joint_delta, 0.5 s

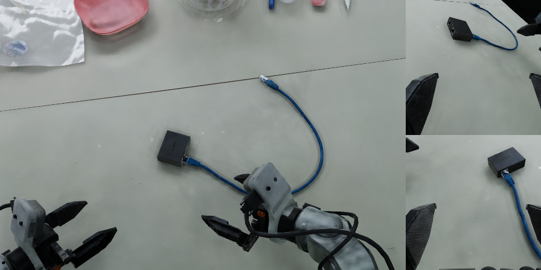R joints -17 -40 -2 -22 42 53 35, 293 -98 81, 51 73 -46, 72 -65 -24, 85. L joints -7 36 11 -20 -47 49 -38, 279 104 79, 56 -78 -27, -64 -62 46, 85. Camera 94 -49 746, 42 -3 -91, -8 -100 0

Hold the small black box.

R236535692698406556486500
